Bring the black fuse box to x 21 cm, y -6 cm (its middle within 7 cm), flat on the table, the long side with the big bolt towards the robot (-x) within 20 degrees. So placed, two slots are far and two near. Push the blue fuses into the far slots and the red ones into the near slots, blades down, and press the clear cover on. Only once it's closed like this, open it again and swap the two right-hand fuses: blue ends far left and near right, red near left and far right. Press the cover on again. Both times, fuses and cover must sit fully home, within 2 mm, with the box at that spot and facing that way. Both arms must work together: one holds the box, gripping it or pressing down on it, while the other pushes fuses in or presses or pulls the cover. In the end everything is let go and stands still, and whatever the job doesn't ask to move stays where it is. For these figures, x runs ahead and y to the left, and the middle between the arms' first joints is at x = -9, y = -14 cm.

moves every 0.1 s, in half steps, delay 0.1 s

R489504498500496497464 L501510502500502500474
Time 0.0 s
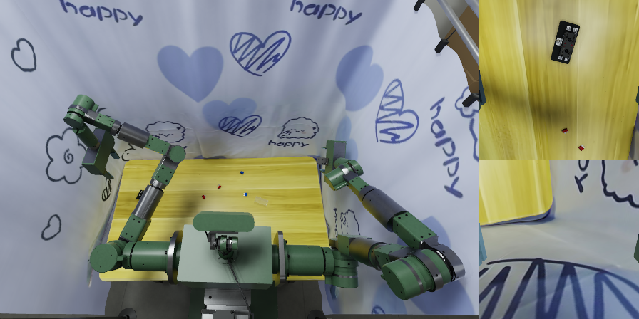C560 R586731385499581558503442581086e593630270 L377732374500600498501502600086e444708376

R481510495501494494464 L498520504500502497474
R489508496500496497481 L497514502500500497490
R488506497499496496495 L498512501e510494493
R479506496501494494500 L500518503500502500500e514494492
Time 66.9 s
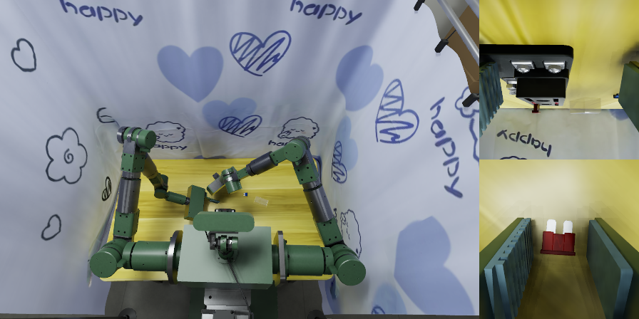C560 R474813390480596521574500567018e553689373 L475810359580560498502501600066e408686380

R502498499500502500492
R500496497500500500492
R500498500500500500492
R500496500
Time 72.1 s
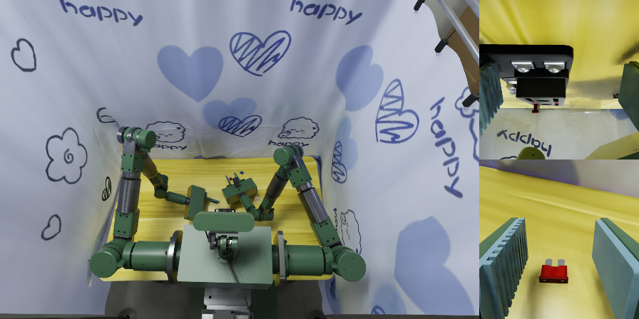C560 R489806402462540584591500541038e550711379 L475810359580560498502501600066e408686380

R498506494e478504491
R498508494e481496492
R499506496
R499506496500498503500
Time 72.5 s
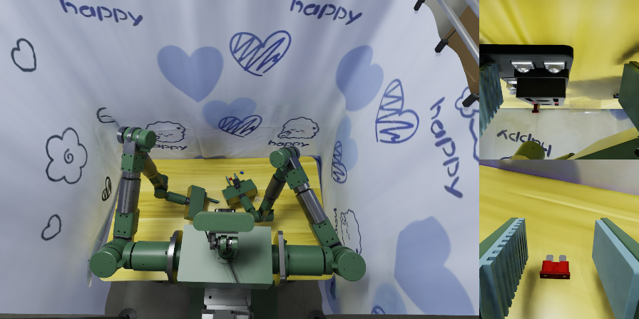C560 R489807402462537584591500541038e548712378 L475810359580560498502501600066e408686380

R499504496
R501504494
R501502494
R501502494
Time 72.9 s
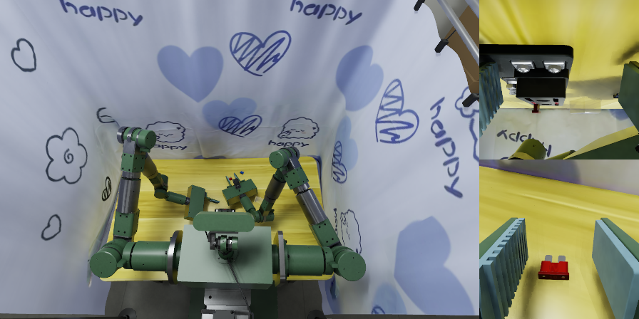C560 R489807402461537585591501541038e548713378 L475810359580560498502501600066e408686380

hold
hold
hold
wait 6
R497506500500504497489
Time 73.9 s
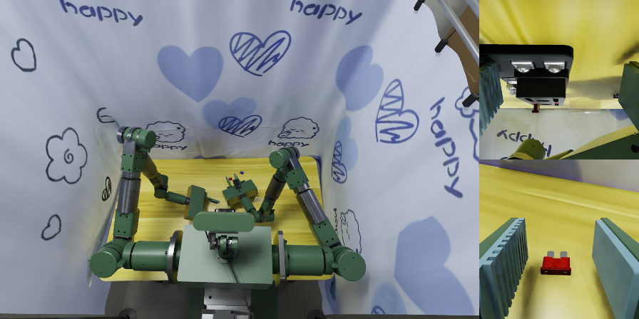C560 R489808401461537584591501542038e547713378 L475810359580560498502501600066e408686380

R497512500500506497489
R496514498500504500500
R497516500500504500500
R498512501
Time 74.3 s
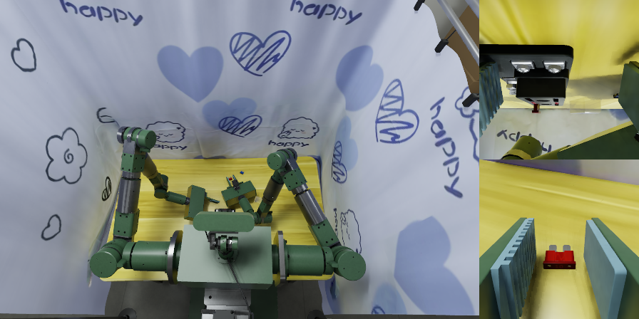C560 R488810402464537586592500539028e545715377 L475810359580560498502501600066e408686380

R499506498
R500502500500500500481
R500502500500500500481e492496496
R500500500500500500492e491496494
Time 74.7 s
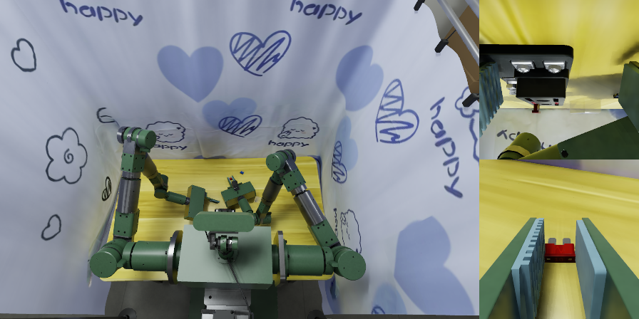C560 R488811401465537586592500538018e545716377 L475810359580560498502501600066e408686380

R499500498500500500492
R500500500500500500492
R500494500
R500488500
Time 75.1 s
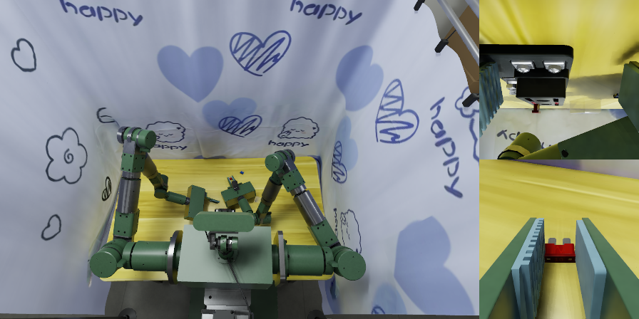C560 R488811401465537586592500538018e544715377 L475810359580560498502501600066e408686380

R500480500496500498490
R500474500495500496490
R501470502494500499490
R501472502493500498490
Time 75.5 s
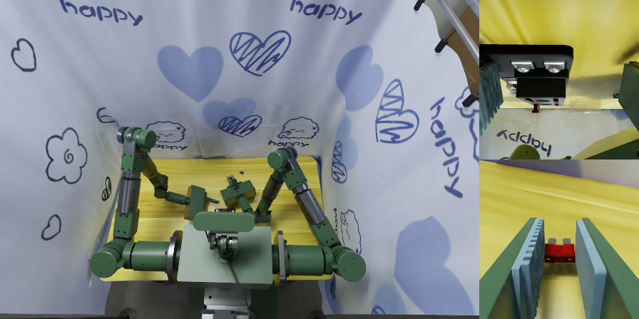C560 R488807401465540584592500539018e546710377 L475810359580560498502501600066e408686380

R501474502
R500474500496500498490e528480507
R500474500493500498490e533478507
R501474502493502498490
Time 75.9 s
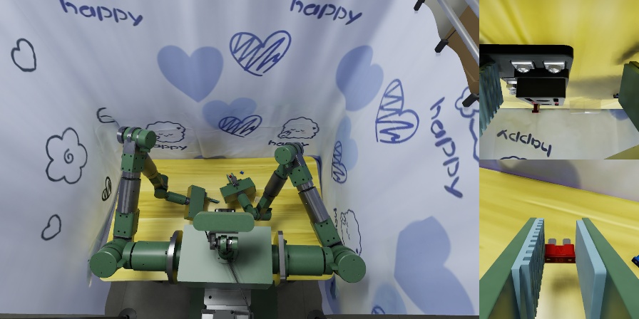C560 R488801401466545582592500539018e553706379 L475810359580560498502501600066e408686380

R501484502481522537490
R500494500468544577490
R502502499463550584490
R502504499462550585490e550566520
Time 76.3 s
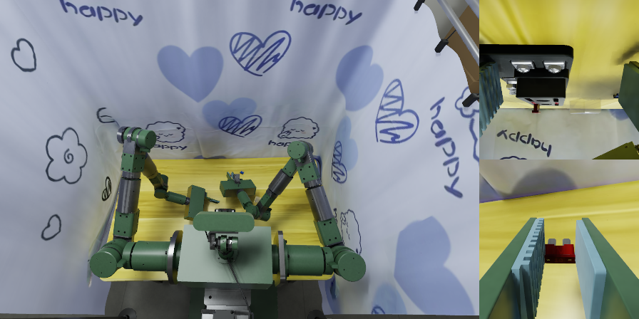C560 R488798401466547582591539515018e562711382 L475810359580560498502501600066e408686380

R503504500464550585490e533546510
R500500500468548583490
R502502499466548584490
R500500500466548584490e496488498
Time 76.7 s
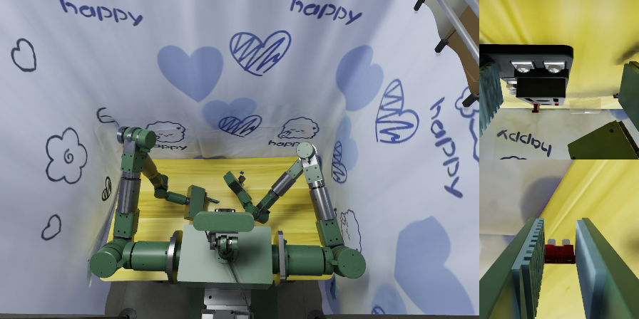C560 R488798401467547581543585468018e570722385 L475810359580560498502501600066e408686380

R500500493474526542490e486462495
R496498485487502503490
R496496478486498495490
R497498472481500492490e477430487
